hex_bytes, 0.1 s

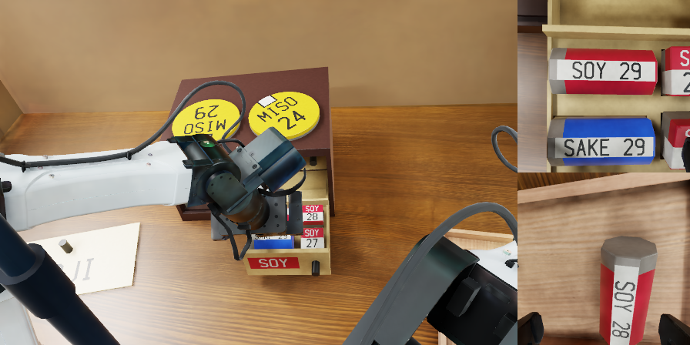R 245 626 273, 3 98 17, -40 17 -90, 62. L -86 585 457, 9 90 42, 99 -6 -8, 94. Camera 700, -12 71 70, 99 16 0

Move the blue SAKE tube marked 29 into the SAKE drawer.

800800800800800800581800800800800800800009
